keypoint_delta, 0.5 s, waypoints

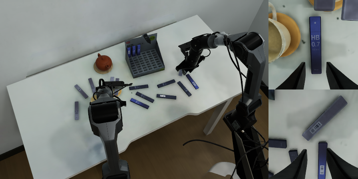R 277 1075 804, -7 100 3, 88 5 47, 32. L -116 1087 588, -1 98 19, 100 0 4, 31. Camera 1123, 0 84 54, 100 0 0

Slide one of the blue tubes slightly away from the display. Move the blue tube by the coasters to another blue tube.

R506511499513503492522498494 L501511496506499499497500499
